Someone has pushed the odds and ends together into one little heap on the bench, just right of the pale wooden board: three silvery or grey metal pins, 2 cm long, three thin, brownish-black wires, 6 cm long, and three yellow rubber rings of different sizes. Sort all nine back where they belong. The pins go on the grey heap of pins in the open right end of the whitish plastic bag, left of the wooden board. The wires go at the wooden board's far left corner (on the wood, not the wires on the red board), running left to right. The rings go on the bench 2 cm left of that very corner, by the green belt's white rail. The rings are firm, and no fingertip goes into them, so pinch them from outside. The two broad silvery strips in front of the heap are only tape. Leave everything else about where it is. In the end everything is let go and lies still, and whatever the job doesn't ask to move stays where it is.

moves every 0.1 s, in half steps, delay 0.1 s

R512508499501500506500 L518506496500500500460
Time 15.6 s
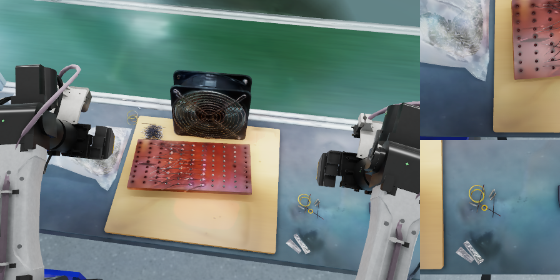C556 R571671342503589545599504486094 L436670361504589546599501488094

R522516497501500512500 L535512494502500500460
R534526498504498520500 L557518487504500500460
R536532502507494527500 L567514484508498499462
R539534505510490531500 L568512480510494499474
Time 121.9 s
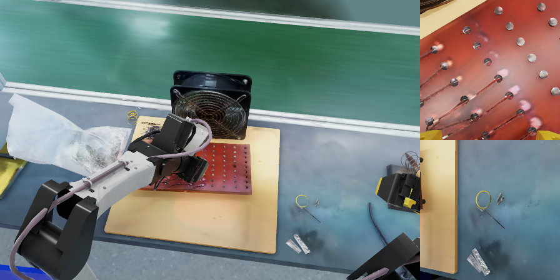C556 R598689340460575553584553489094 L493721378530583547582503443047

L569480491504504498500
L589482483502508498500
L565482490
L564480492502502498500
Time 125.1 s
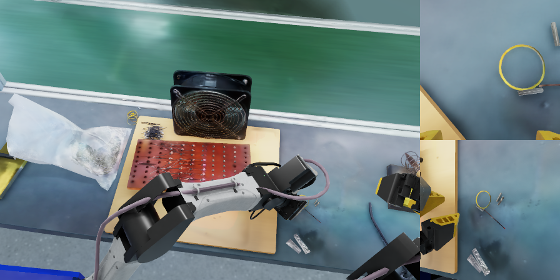C556 R598689340460575553584553489094 L552733359537586535566502425047

L518486502
L518488502
L516488502
L510494503
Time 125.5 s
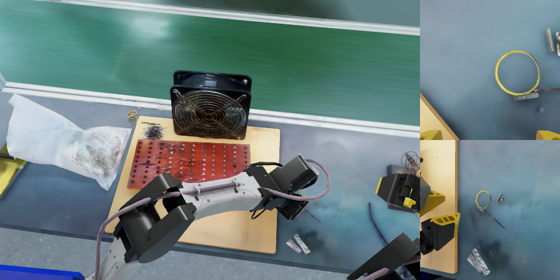C556 R598689340460575553584553489094 L553732359539585536566502425047

L506496503
hold
hold
hold
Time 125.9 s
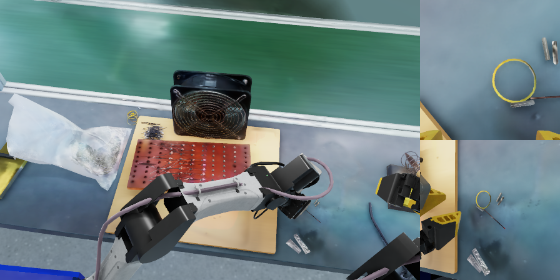C556 R598689340460575553584553489094 L554732359539584537567502425047

hold
L517510504502500498500
L533520508501500496500
L548530512501500494500
L548532510501500496500
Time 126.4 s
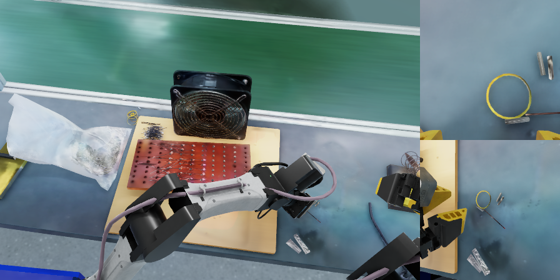C556 R598689340460575553584553489094 L559734361541583538566501425047

L540526511
L525522507
L515522504
L504516501
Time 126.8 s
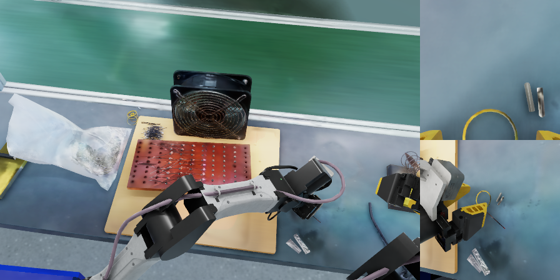C556 R598689340460575553584553489094 L565739362542582538566501425047

L500518500498500502500
L498518498
L496520499499500504500
L496516499
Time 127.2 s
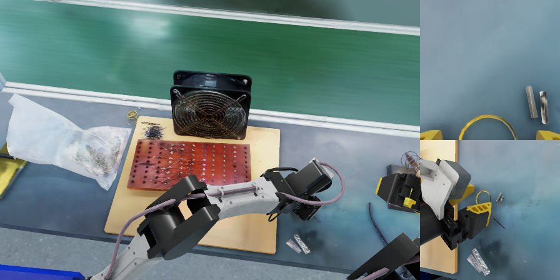C556 R598689340460575553584553489094 L565741362542583538567501425047

L496518499
L496518499499500504500
L496520497
L496518497
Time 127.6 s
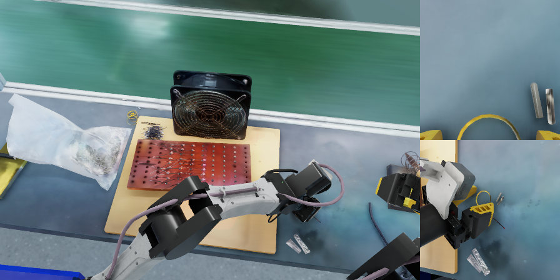C556 R598689340460575553584553489094 L564743362540583538567502425047

L496516497
L494516497
L494516497
L492516497
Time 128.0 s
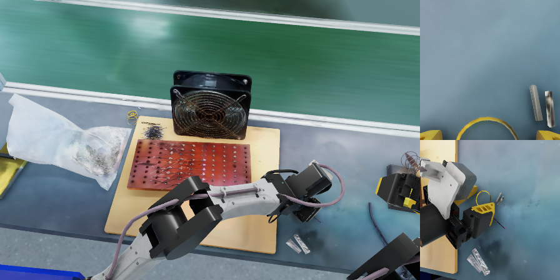C556 R598689340460575553584553489094 L565743362541583538567502425047

L492516497
L492516497497500504500
L492516497497500504500
L492514497
L492514497
L492514497
L494514497
L494514497
L494514497
L494512497
L496512497
L496512497
L496510499
L496510499
L496510499
L496510499
L496510499
L496510499
L496510499
L496510499
L496510499498500502494
L496512499498500502494
L496510499498500502488
L496512499498500502488
L496512497498500502488
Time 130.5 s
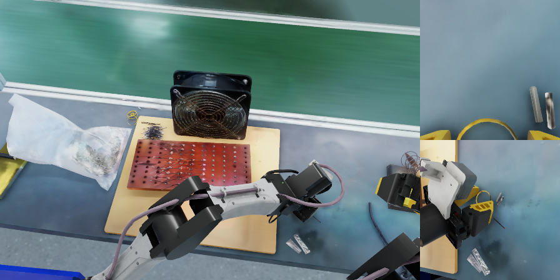C556 R598689340460575553584553489094 L565743362541583538567502426033

L496512497498500502488
L494512497499500504488
L494512497497500504494
L496510497498500502494
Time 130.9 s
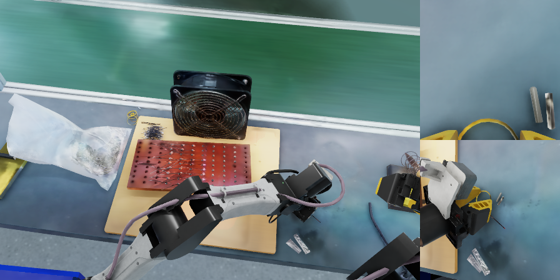C556 R598689340460575553584553489094 L565743362541583538567502426031

L498500498498500500494
L498492500500500500504
L500472500501500496500
L502452502503500492500
L506426503506500487500
L509400505508500483500
L507378505509500479500
L509356505513500474500
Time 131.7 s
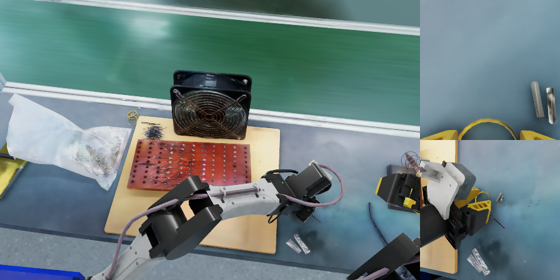C556 R598689340460575553584553489094 L563743361539584538567502426031

L515358508513500474500
L508354501511500478500
L497362494508500485500
L495364493508500485500
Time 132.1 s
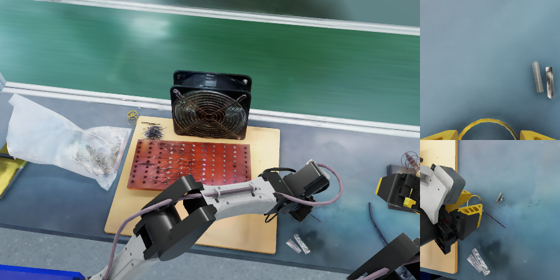C556 R598689340460575553584553489094 L560739359537586536567503426031

L501368494508502483500
L503374494508502481500
L505382493510502481500
L507386495510502481500
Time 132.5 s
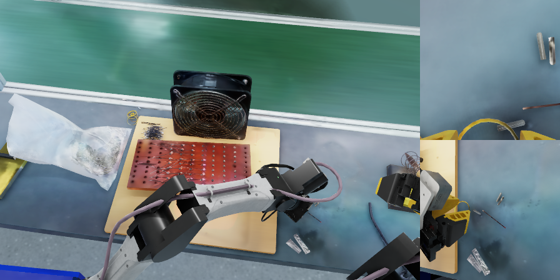C556 R598689340460575553584553489094 L556736357533588535567504426031

L507386495510502481500
L509386495510502481500
L511386495510502481500
L514388496509502479500
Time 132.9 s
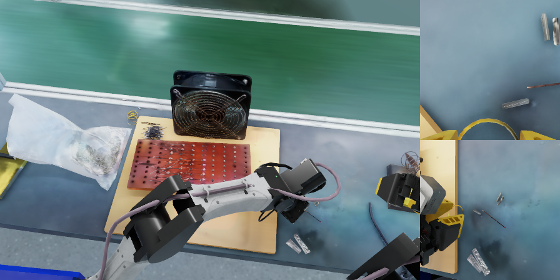C556 R598689340460575553584553489094 L553735356530589533567505426031

L520390500511502476500
L522392501511502476500
L522394501511502476500
L524396501511502476500
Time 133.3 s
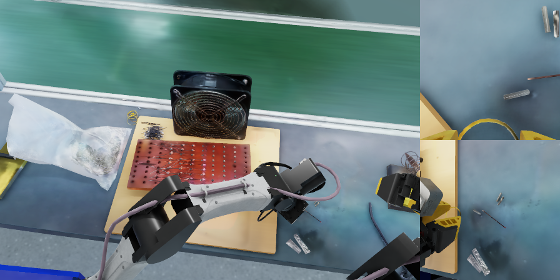C556 R598689340460575553584553489094 L552734356529590533567505426031

L525394503513502476500
L525394503513502476500
L523400503511500476500
L519420506510500481500
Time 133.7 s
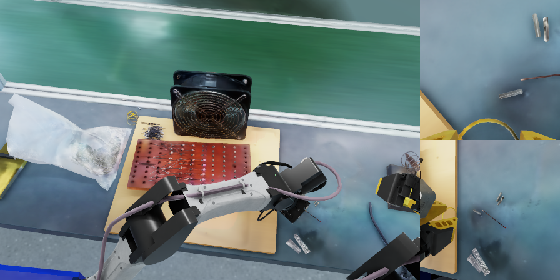C556 R598689340460575553584553489094 L554728355534588534566504425031

L513448506506500487500
L509474505503500494500
L506488503
L506490503
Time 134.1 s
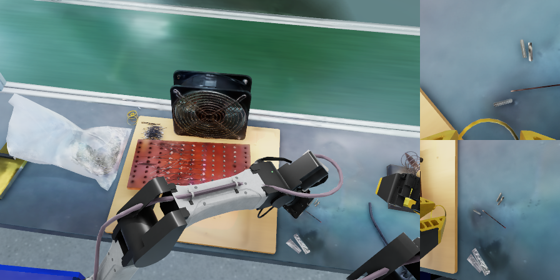C556 R598689340460575553584553489094 L555722356538585536566502425031

L504492503
L504494501
L502496502
hold
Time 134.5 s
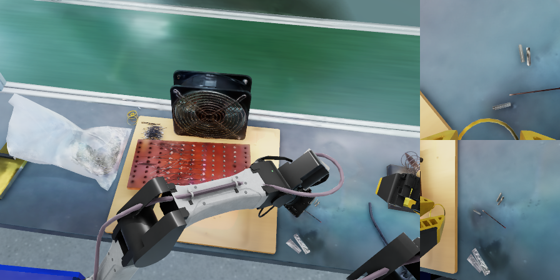C556 R598689340460575553584553489094 L556721356539584537567502425031

hold
hold
L481500506500498500500
L464498515500496500500
L434500522500492502500
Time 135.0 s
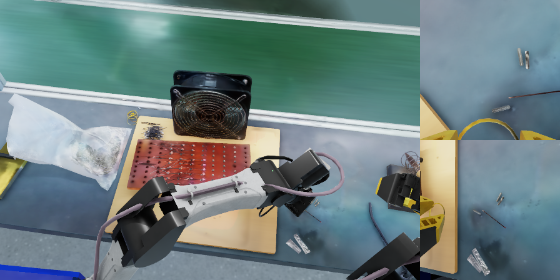C556 R598689340460575553584553489094 L556720356540583538567501425031

L411506531499490504500
L413514531499490506500
L411518531499492506500
L411520527499494506500
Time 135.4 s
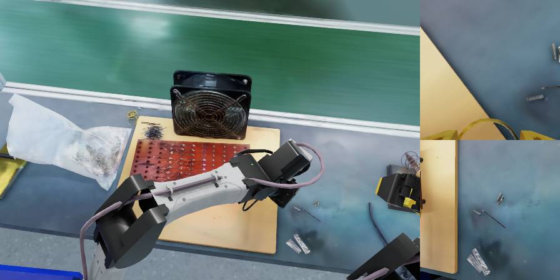C556 R598689340460575553584553489094 L544717361539582542572501430031

L403522528497494508500
L401520530497492508500
L403520528499492506500
L404522526499494506500
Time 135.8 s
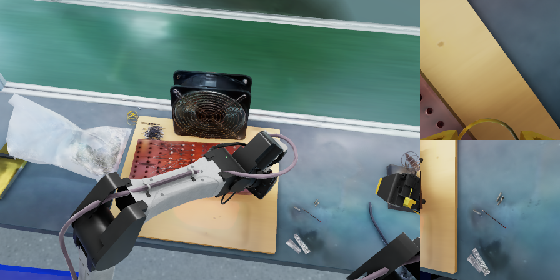C556 R598689340460575553584553489094 L530716367536582545576501435031

L427524515497498506500
L427526515497498506500
L421528516497496506500
L406528520495494509500
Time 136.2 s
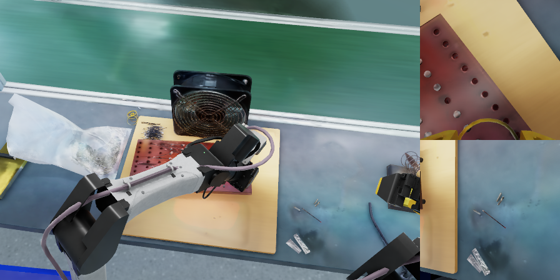C556 R598689340460575553584553489094 L520716371535581547579502438031

L427526515495496507500
L429524513497498506500
L423528513495498507500
L407528517495494507500
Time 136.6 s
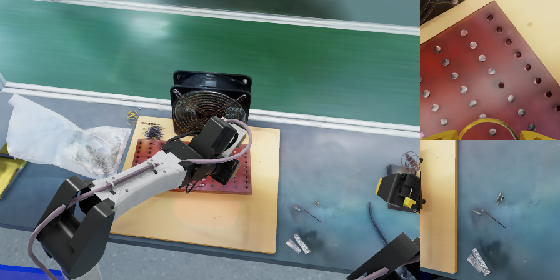C556 R598689340460575553584553489094 L508716376532581549582502442031

L429526513495496507500
L433528508495498505500
L425530511495498505500
L411530515495496505500
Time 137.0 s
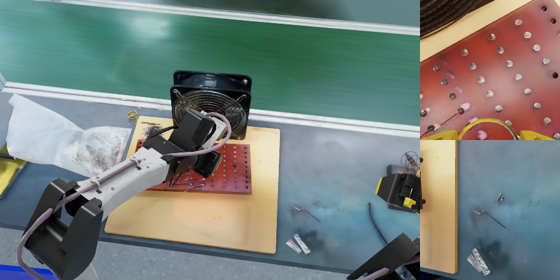C556 R598689340460575553584553489094 L497715381530581551585502447031

L433528508495498507500
L436526506495500505500
L427528509495498505500
L411528515495496505500
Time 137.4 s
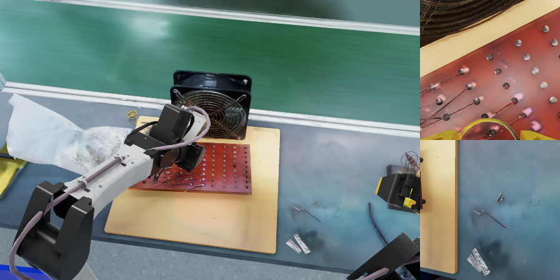C556 R598689340460575553584553489094 L486715385527580553587503451031

L434528508495498505500
L438528506494500503500
L431530509492498503500
L415530512492496503500
